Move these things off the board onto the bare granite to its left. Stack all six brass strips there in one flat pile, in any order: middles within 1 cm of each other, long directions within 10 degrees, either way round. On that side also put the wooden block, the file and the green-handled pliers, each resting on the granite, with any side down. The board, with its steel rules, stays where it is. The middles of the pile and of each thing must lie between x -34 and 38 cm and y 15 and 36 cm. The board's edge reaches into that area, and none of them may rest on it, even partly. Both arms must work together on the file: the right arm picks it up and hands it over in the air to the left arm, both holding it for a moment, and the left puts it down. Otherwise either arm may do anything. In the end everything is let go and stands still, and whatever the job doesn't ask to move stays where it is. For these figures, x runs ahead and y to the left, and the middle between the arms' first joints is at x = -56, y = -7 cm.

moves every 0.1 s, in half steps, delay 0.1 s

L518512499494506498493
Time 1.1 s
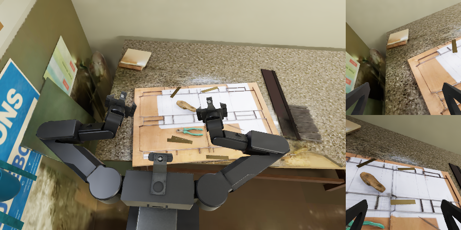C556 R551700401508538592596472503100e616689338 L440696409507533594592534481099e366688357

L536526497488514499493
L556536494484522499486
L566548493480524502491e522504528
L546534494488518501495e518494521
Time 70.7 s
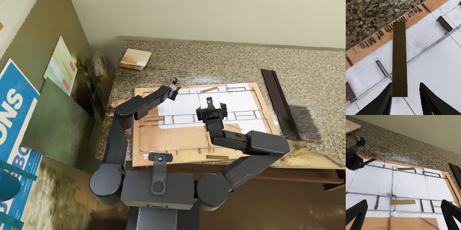C556 R551700401508538592596472503100e616689338 L507763470533582548585497448036e441702392

L486518505495496492500
L486516505
L486514505
L486514503
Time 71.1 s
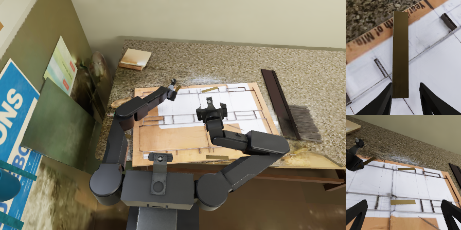C556 R551700401508538592596472503100e616689338 L507765470534581547585494448036e440704392

L486512503
L488510503
L488508503
L488508503
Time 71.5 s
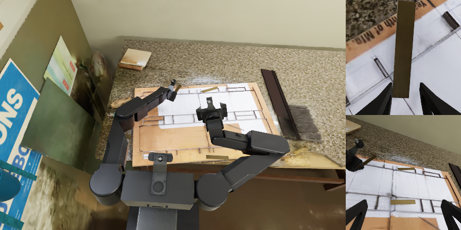C556 R551700401508538592596472503100e616689338 L506766471534581547585494448036e440705392

L490506501498498500475
L490502503498498500475
L492500503500498500486
L492500505500498500490
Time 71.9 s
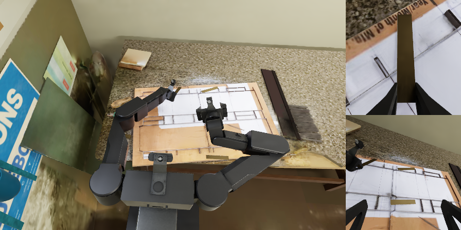C556 R551700401508538592596472503100e616689338 L506767471534581547586494449023e440705392

L494500500500500500490
L494500502500498500490
L496492500
L500484500
L502466500
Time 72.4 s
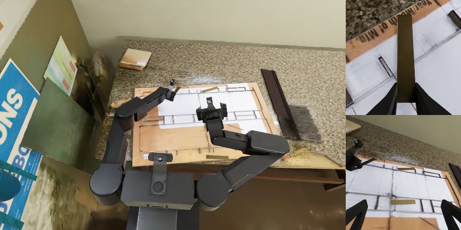C556 R551700401508538592596472503100e616689338 L505767471533582547586494450022e440704392

L504454500
L508438497
L512420499
L514436501504504498490
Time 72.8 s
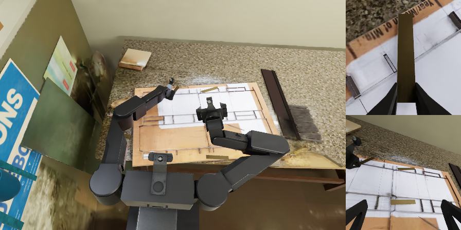C556 R551700401508538592596472503100e616689338 L503760471532583546587494451022e438702392

L512464499504504498490
L510488495
L510492495
L510492495
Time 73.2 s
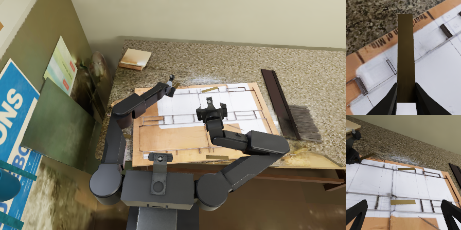C556 R551700401508538592596472503100e616689338 L504757471533582547587494450022e437699392

L508492495
L508494495
L504496498
L500496500
L500496500
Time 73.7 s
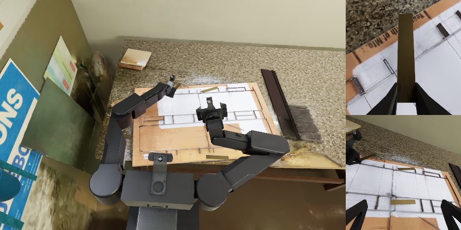C556 R551700401508538592596472503100e616689338 L505757470534582547586493450022e437699392

L500496500
L500496502
L498496502
L498496502
hold
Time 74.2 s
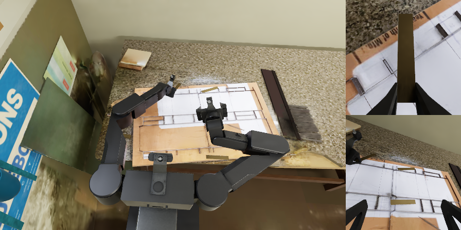C556 R551700401508538592596472503100e616689338 L505756470534582547586493449022e437699392

hold
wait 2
R516516501494494502480 L479494486500508500490
R530532502488486503481 L457488469500516500490
R558540499486490505462 L437486459500520502490
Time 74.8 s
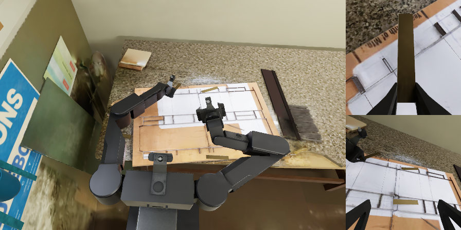C556 R551703401501543590595472513078e618691333 L502755468536581545583493445022e431698392

R562540503486490505474 L436488455500522502490
R559536507488490505485 L456492449502524502490
R563538507486492503484 L458498449502524502490
R561540507484490503485 L452500450502524502490
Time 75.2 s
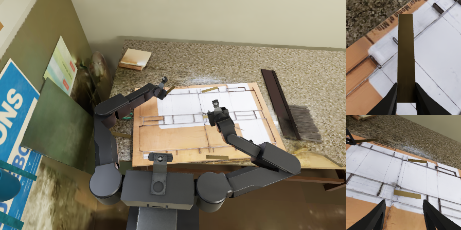C556 R559712401488551585593476528044e625695316 L490752460543581540575493434022e413696389

R565542509484490503490 L442500450500522502490
R555528510490498501500 L457502467500516502490
R555528510488498501500 L459502469502516502490
R543536507486486499500 L459502459502520504490
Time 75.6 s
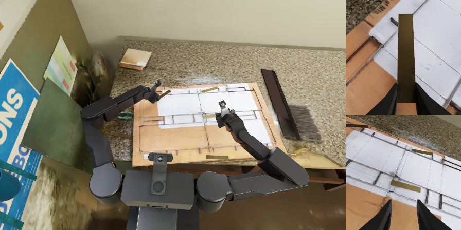C556 R565718402478559578589480540033e627694306 L480752453547581534566494425022e400695384

R567546509484492499500 L442504450502522504490
R557532510488500501500 L452502472502512502490
R549538508486496499500 L457504469500514502490
R542544503484486497500 L461504457500522502490
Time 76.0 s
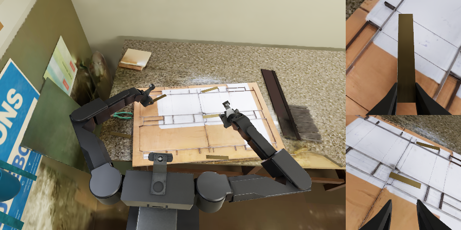C556 R572724402472565571584481551033e627694303 L471752445550581529556495417023e390694379

R561554507482490497500 L444504452502522502490
R553538508486498499500 L448504476502510502490e458506471
R551536506486496499500 L454504474500512502490
R544542503486486497500 L461504459500522500490
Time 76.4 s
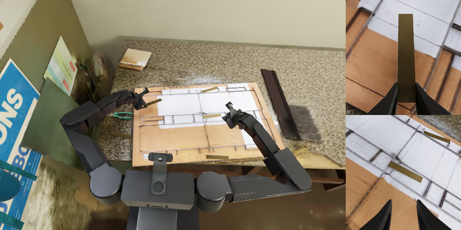C556 R580731403466572560577485562033e627694303 L461751437554581522542496409023e381693372

R557552510484488497500 L442506454502522502490
R543540511486496499500 L448510474500510502490
R535540511488494497500 L455510469500510502490
R533542505486484495500 L461510457500520500490
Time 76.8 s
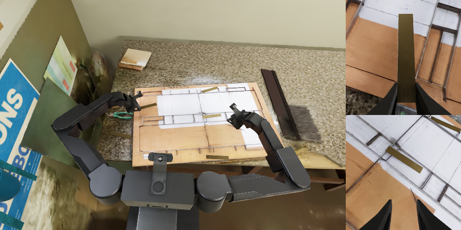C556 R587737403463577552571488569033e627695306 L452751431555581517534497406023e375693367

R545552511484484495500 L442510452500522502490
R539538513490494497500 L448510474500510502490
R539536511490494495500 L454510474500510502490
R537542505487484491500 L451512464500518502490
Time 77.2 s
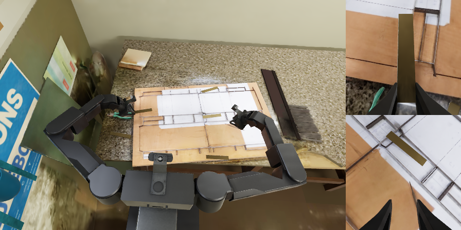C556 R593744403460582541562492578033e626696311 L443751423557581510520498402023e369693362

R543550513485486491500 L435510459498518502490
R535532511490494495500 L448510476498508502490
R537530511492494495500 L450510482500508502490
R537534507489484493500 L446510470502516502490
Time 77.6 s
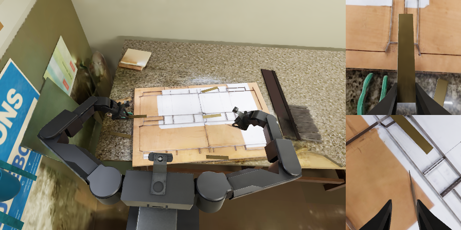C556 R599752403461587530553495584033e624698319 L435752415558582502506498400023e365692356

R541542515487484491500 L429510467500516502490
R531526516493494492500 L444508482500506500490
R529520514496496494500 L455520485500506500490
R529524506493488492500 L449534470500514502490
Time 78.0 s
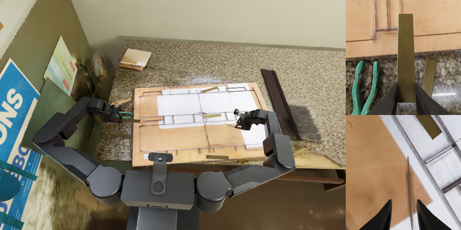C556 R605759403464591519543498590033e622700326 L425751409558582498494501400023e361693351

R531528514492490495500 L437542463498514500490
R517514515496494498500 L452528478498506500490
R509504511 L467532487498502498490
R504500504 L475538486498506498490
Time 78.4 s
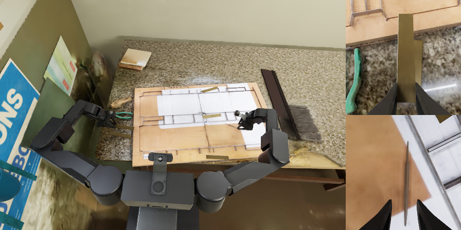C556 R609762405465593514539500592033e620701331 L416756404557582493485503401022e359697347

Re498488502 L473546482496504500490
Re498486502 L473538488498502502490
R506502498 L481522493498502498490e498504494
L485524493e500498500
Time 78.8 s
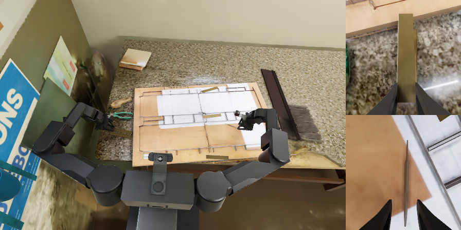C556 R609763405465593513539501592033e620700332 L412764400557581489480500402023e358702346

L485526493
L492518499
L494520498500500502490
L492526495
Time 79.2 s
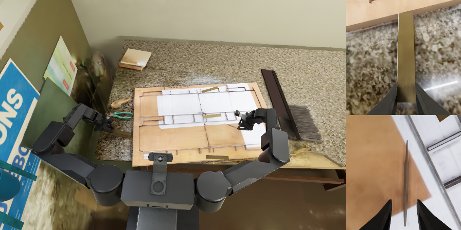C556 R609762405465592514539501592033e619700332 L410765401556582490480502402023e358702346

Re498482502 L495526490e502496504
Re498482502 L497524492e502490506
L495516488496504502490
hold
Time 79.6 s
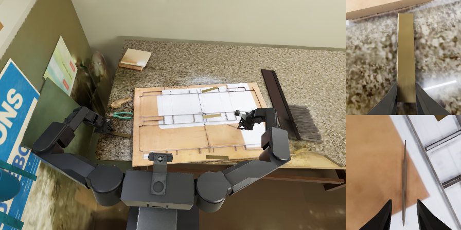C556 R609763405466593514539501592033e619698333 L410769399557582488480500402023e358702346

hold
hold
hold
hold
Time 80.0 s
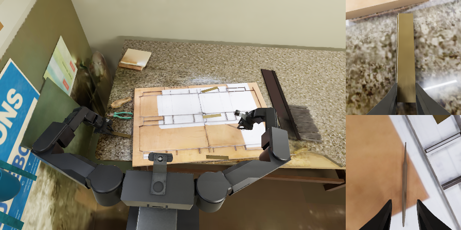C556 R609762406465592514538501592033e619698333 L410769399557582488480500402023e358701346

hold
hold
hold
hold
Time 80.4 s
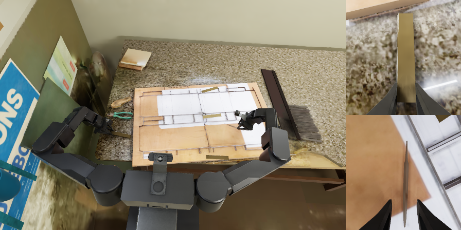C556 R609763405465593514539501592033e619698332 L410769399557582489480500402023e358701346

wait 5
R500512502500504500500
R500526502502506498500
R500530496
R495528490
R496516498
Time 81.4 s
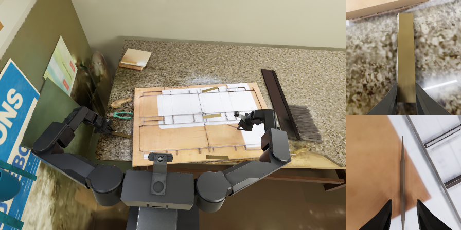C556 R610766405467593516541499591033e620699332 L410769399557582489480500402023e358701346

R496514500
R494514498e497496508
R494512500e497492508
R498512496
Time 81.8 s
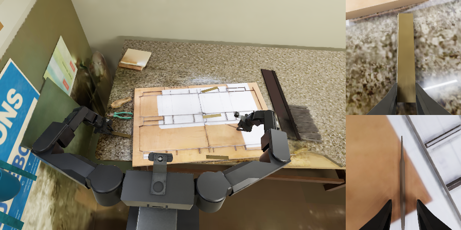C556 R609767406465592517542499591033e620699332 L410769399557582489480500402023e358701346

R496510498
R496510498496498500495
R496510498496498500495
R498510498498500500492
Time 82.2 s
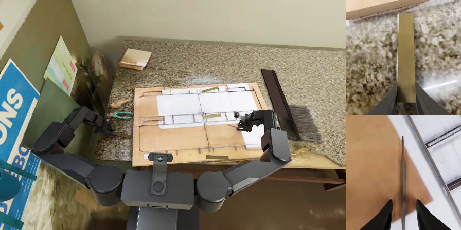C556 R609767405465592516541500591028e620699332 L410769399557582489480500402023e358701346

R500510500498502498492
R500508500498500498492
R498508498498500500492
R498508500498500500492
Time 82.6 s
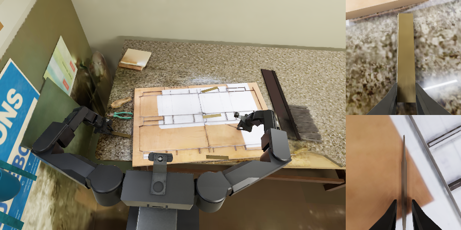C556 R609767405465592516541499591016e619699332 L410769399557582489480500402023e358701346

R498508500498500500493
R498508500498500500495
R496508500498500500495
R496508498498500500495
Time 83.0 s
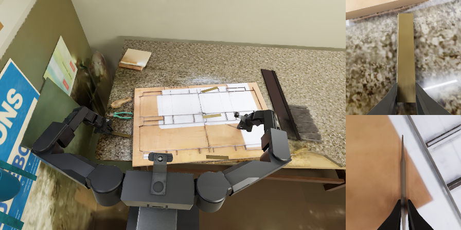C556 R610767406466592517542499591007e619699332 L410769399557582489480500402023e358701346

R496508496498498500495
R496508494498498500495
R496508494
R496508494498498500506
R498498496
R498490496
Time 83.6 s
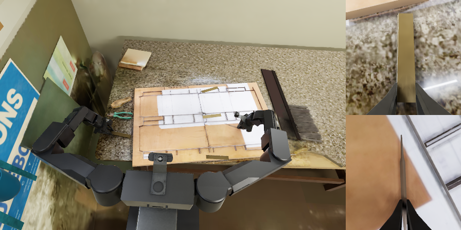C556 R610767406466593517542499591006e619698332 L410769399557582489480500402023e358701346

R500472496
R500454498
R502432504
R503414510506500502506
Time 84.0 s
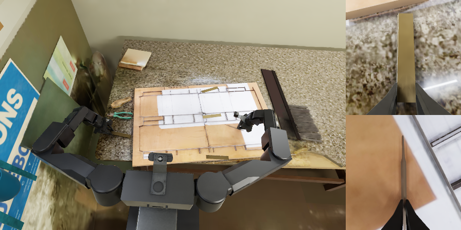C556 R608763405466593513541502591000e619696333 L410769399557582489480500402023e358701346

R507438508506502502506
R510468503506502500500
R500500500500500500500
hold
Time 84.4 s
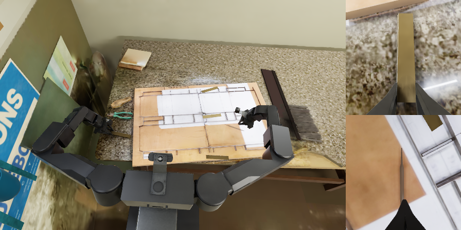C556 R608757405466593513540502591000e619692333 L410769399556582489480500402023e358701346

hold
R500490504
R500496504504500502530
R500502504504500500530
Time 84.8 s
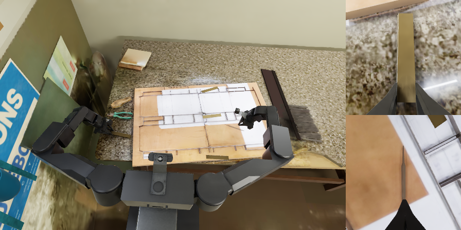C556 R608758405467593513540502592009e619693333 L410769399556582489480500402023e358701346

R500508502502500500522
R500508502
R498506504
R496500504
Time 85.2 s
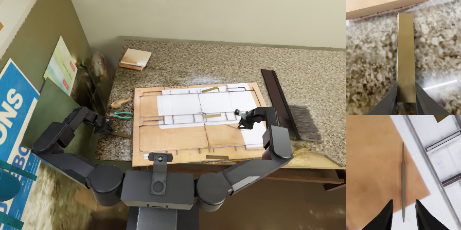C556 R609761405467594512540502591030e619694333 L410769399556582489480500402023e358701346

R496496504
R496492506
R496492504
R496492506
R496492504
R496494504
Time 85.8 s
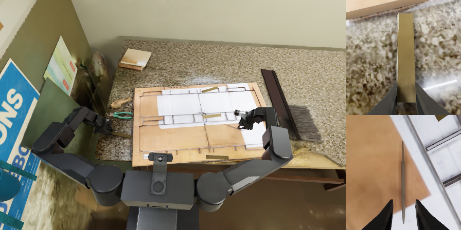C556 R609761405467594513541502591030e619694333 L410769399557582489480500402023e358701346

R498496502
hold
hold
hold
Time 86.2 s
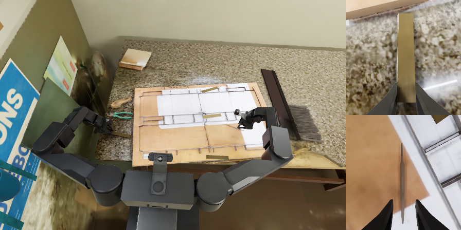C556 R608761405467593513540501591030e619695333 L410769399557582489480500402023e358701346

hold
R500510498502498502500
R500522494
R499528492500500504500
R501528490
R504518496
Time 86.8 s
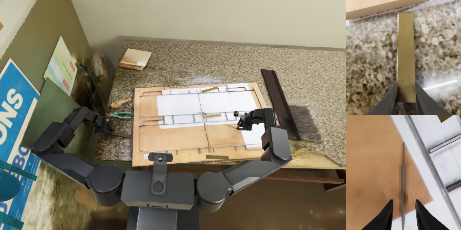C556 R608765405465593514539501592030e619697332 L410769399557582489480500402023e358701346

R504518496
R504518496
R504518496e498496504
R504514498e498492504
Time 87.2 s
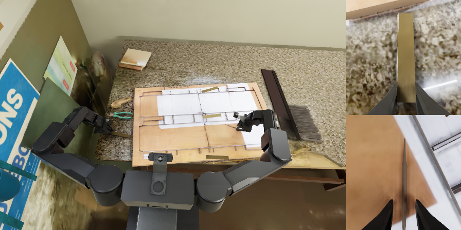C556 R608767405463592516540500592030e619698332 L410769399557582489480500402023e358701346

R506514494
R504512496
R504510494
R504510494
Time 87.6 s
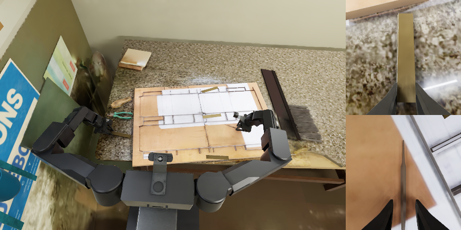C556 R608767405464592516539500592029e619697332 L410769399557582489480500402023e358701346

R504510494
R504510494498500498495
R504510494498498498495
R506510494498500498492
R506510496498500498492
R506510496498502498492
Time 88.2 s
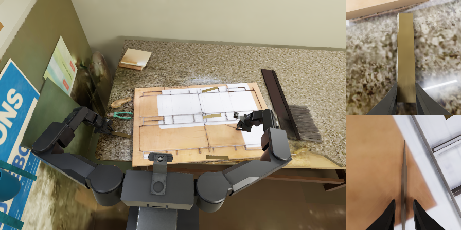C556 R608767405464592516538500592020e619697332 L410769399557582489480500402023e358701346

R504510496498502498492
R504512496498500498493
R504510494498500500494
R504510494496500498495
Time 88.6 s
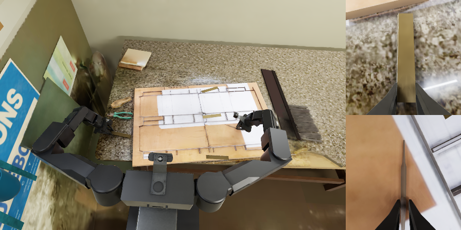C556 R608767405464592516539499592008e619697332 L410769399557582489480500402023e358701346

R502510494496500498495
R502510494496500500495
R502510494496500500495
R502510494498500500495
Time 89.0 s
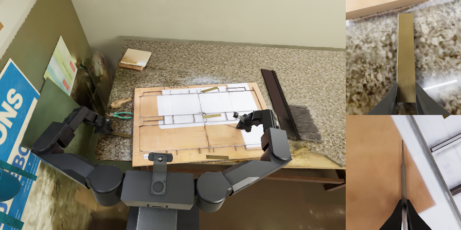C556 R608767405464592516539499592006e619697332 L410769399557582489480500402023e358701346

R502500494498500500506
R502490494
R504472494
R504452496
